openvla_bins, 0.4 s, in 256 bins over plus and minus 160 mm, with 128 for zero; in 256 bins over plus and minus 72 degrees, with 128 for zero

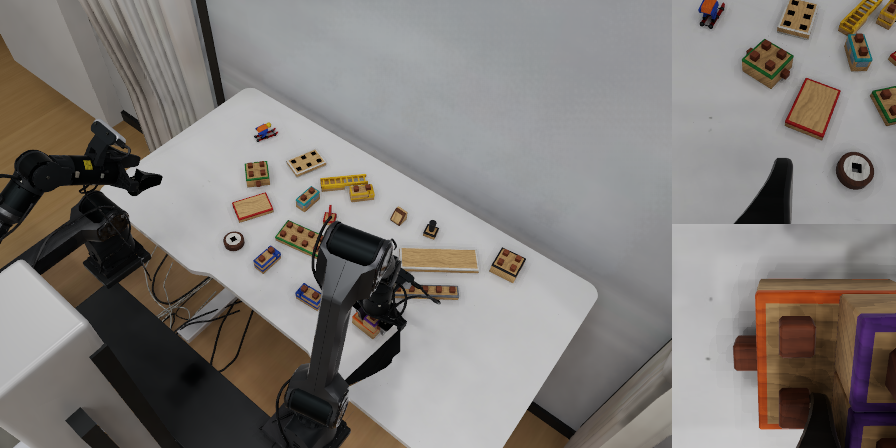R 87 216 1263, 0 61 79, 75 53 -41, 50. L -402 -114 1204, 60 -8 79, 71 50 -49, 79. Camera 1182, 0 -61 -79

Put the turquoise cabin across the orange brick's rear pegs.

132 103 104 130 129 127 119 161 88 116 130 125 161 199
